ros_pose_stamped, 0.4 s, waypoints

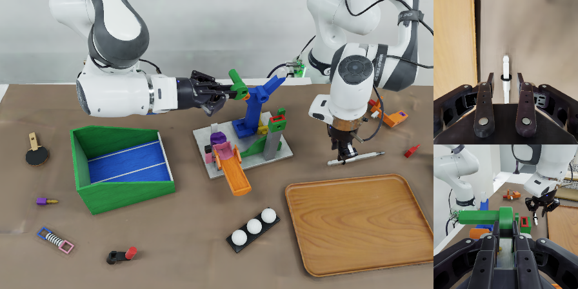R 443 16 289, -34 89 -31, 94 35 -2, 18. L 479 345 75, -4 22 -98, -97 -22 -1, 36. Camera 1030 -45 896, -58 3 -82, 2 100 2
right_pose: {position: {x: 0.4427, y: 0.0156, z: 0.2893}, orientation: {x: -0.467, y: -0.659, z: -0.330, w: 0.488}}
right_gripper: {position: 0.0178}
left_pose: {position: {x: 0.4793, y: 0.3450, z: 0.0754}, orientation: {x: -0.778, y: 0.618, z: 0.081, w: 0.074}}
left_gripper: {position: 0.0359}

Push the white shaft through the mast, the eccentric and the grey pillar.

right_pose: {position: {x: 0.4418, y: 0.0121, z: 0.2953}, orientation: {x: -0.469, y: -0.639, z: -0.361, w: 0.490}}
right_gripper: {position: 0.0001}
left_pose: {position: {x: 0.4809, y: 0.3417, z: 0.0697}, orientation: {x: -0.782, y: 0.614, z: 0.081, w: 0.065}}
left_gripper: {position: 0.0365}
